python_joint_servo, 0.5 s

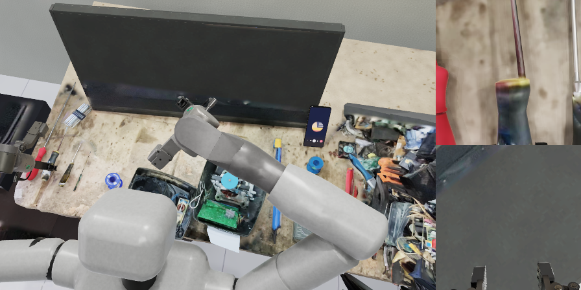R joints 153 33 -106 -107 22 9 67, 403 -18 445, 66 23 -72, 24 84 49, 39. L joints -94 104 107 -107 -92 57 7, 333 496 38, 36 0 -93, -1 -100 0, 29. Camera -110 -185 1237, 47 10 -88, 20 -98 0
right.servo_j([2.670, 0.584, -1.857, -1.864, 0.387, 0.165, 1.175])
right.gripper.move(0.039)
left.servo_j([-1.649, 1.820, 1.862, -1.873, -1.609, 1.001, 0.118])
left.gripper.move(0.029)

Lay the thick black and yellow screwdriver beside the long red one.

right.gripper.move(0.040)
left.servo_j([-1.629, 1.801, 1.913, -1.853, -1.583, 0.929, 0.103])
left.gripper.move(0.000)
